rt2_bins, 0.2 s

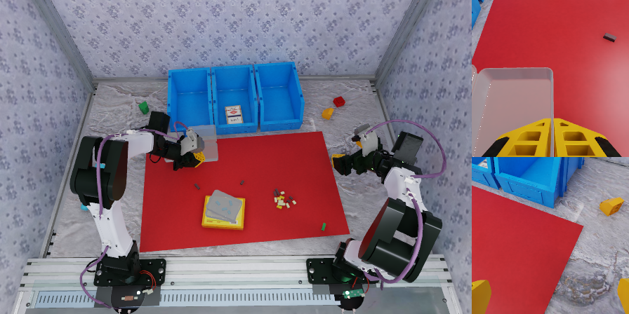R 327 -344 134, 71 45 -54, 53 -85 -1, 93. L 352 114 44, 6 -80 -60, -100 -9 2, 1. Camera -169 -5 950, 50 0 -86, -1 -100 -1

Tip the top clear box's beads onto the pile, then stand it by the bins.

0 127 130 128 128 128 129 0 127 128 127 128 128 128 255
